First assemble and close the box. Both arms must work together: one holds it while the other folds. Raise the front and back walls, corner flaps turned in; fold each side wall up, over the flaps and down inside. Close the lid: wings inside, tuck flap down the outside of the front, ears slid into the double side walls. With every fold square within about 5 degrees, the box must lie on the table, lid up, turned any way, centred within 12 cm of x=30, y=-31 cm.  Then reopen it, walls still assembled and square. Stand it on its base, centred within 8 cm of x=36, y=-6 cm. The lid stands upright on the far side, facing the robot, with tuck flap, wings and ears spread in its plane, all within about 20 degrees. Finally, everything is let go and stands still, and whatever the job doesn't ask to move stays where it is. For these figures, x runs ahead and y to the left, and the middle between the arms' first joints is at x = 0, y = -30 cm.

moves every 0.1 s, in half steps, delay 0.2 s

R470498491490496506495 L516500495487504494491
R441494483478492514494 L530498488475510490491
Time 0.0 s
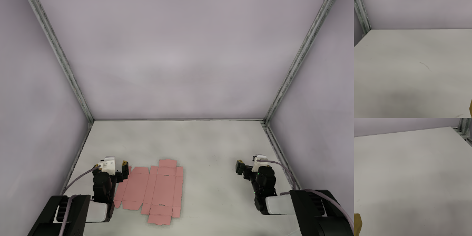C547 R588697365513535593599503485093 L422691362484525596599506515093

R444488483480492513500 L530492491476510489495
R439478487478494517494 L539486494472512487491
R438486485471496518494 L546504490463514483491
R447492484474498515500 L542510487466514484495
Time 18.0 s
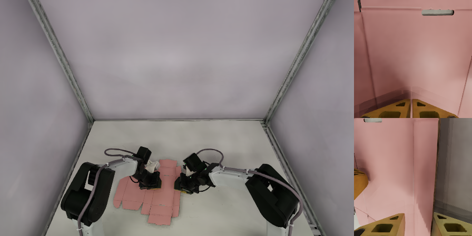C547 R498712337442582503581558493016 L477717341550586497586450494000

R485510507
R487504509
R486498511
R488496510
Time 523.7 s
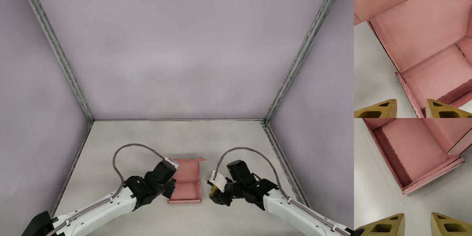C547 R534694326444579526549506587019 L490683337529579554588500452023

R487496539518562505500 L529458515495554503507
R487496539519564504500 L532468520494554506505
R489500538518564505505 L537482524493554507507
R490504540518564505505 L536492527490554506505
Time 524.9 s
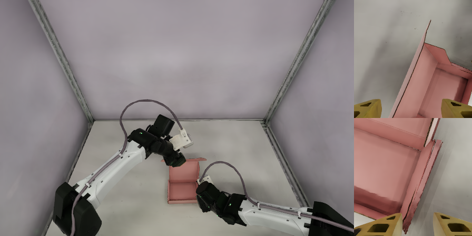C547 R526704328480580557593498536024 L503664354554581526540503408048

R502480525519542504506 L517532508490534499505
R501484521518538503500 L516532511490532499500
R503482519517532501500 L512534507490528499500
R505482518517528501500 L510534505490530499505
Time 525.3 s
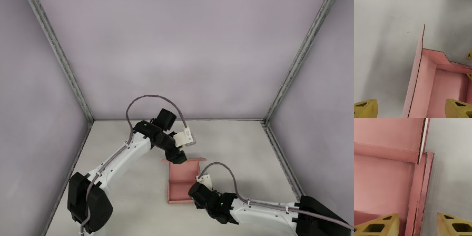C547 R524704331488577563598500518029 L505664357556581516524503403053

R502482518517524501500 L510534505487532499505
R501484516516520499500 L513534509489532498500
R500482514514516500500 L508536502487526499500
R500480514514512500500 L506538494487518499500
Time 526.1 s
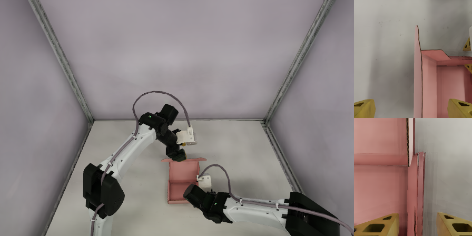C547 R524705332496576565600501506029 L507666359556582505505503400057

R499480513515506497500 L506530501488504496500
R499480513515506497500 L506530501488504496500
R499480513515506497500 L506530501488504496500
R499480513515506497500 L506530501488504496500
R499480513515506497500 L506530501489504498500
R499482513513506499500 L504526502489502498500
R501484513509506499500 L503516501494502499500
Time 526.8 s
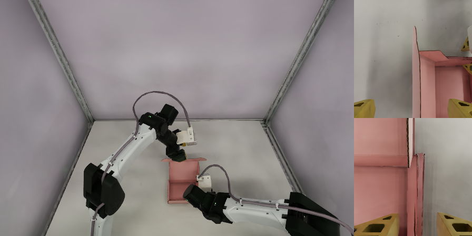C547 R524705332496575566600500505029 L507667359557582503504501400057

R502490511507504500500 L502506499
R503492508504504500500
R503494505 L502504499
R503496505 L502504499
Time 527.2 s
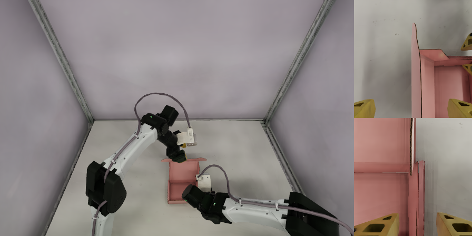C547 R524703333497573568600500504029 L508669359557582501503499400057

R503496505 L502504499
R505498504 L502504499
R503496505 L502504499
R502496503 L502504499
R502496503 L500504500
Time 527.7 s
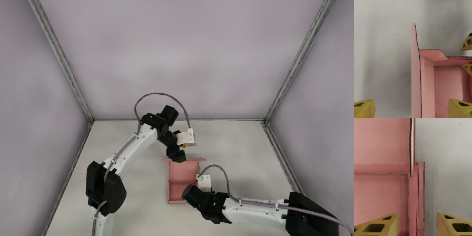C547 R524703333498573568600500503029 L508669359557582501503499400057

R505498504 L500504500
R505498504 L500504500
R504498502 L500504500
R503506508 L500504500
R503514512499502498500 L500504500
R502522518494502499500 L500504500
R499522520494502502500 L500506500
R495514518495500503500 L500506500
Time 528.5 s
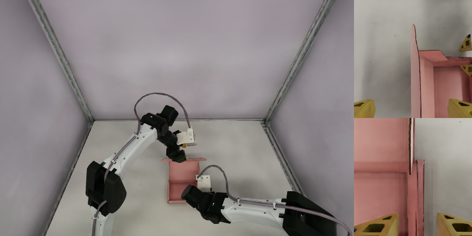C547 R524705333499574568600498503029 L508669359558582501503499400057

R494512516496500505500 L500506500
R493512514496498505500 L500506500
R494514516494498506500 L500506500
R494516516493498504500 L500506500
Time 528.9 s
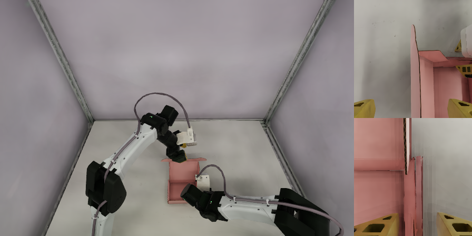C547 R524708334501575566600497502029 L508668359558582500503499400057

R493518514493498504500 L500506500
R490512511496496505500 L500506500
R492508510496496505500 L500504500
R494504509499496506500 L500504500
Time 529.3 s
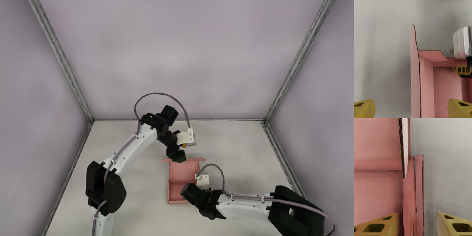C547 R524710335501577564600497501029 L508669359558582500503499400057

R495504508
R495504508
R499506506
R499506506
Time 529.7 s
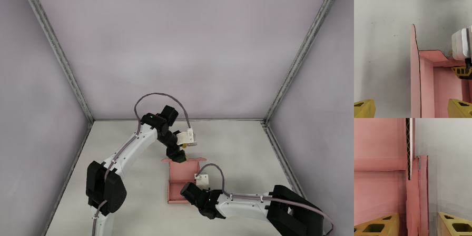C547 R524710335500577564600499501029 L508669359558582500503498400057

R499506506
R500506504
R500506504
R500506504
R500506504
R500506504
R502506503
R503506501
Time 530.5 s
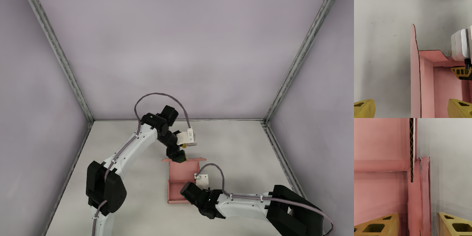C547 R523710336499577564600499502029 L508669359558582500503498400057

R503506498
R503506498
R505506497
R505506497
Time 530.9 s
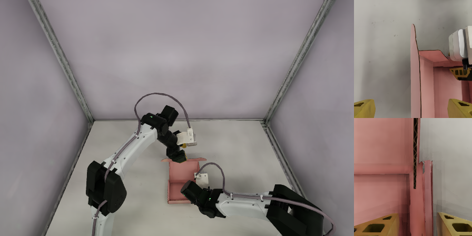C547 R523710336498577564600500503029 L508669359558582500503498400057

R506506498
R506506498
R506506498
R505506497
R505506497
R505506497
R505504497
R505504497
R505504497
R508504497499502498496
R509504499
R509504499499502498493
R509504499499502498495
R508504497499502498494
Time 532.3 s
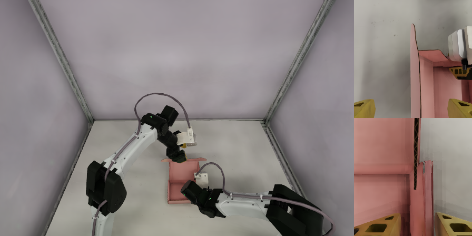C547 R523711337498577564600500503025 L508669359558582500503498400057

R508504497
R508504497
R508504497
R505504497
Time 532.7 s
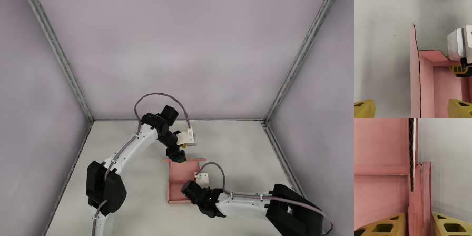C547 R523711337498577564600500502018 L508669359558582500503498400057

R505502497
R505502497
R505502497
R505502497
R505504497
R503502498
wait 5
R502500499499500498493
R502500499499500498493
R502500499499500498494
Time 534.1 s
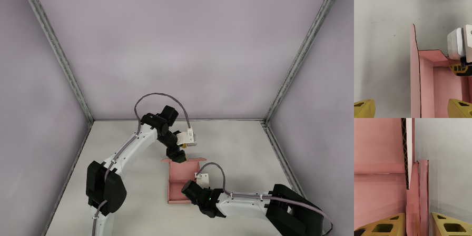C547 R524711337499577563600500502018 L508669359558582500503498400057

hold
hold
hold
hold
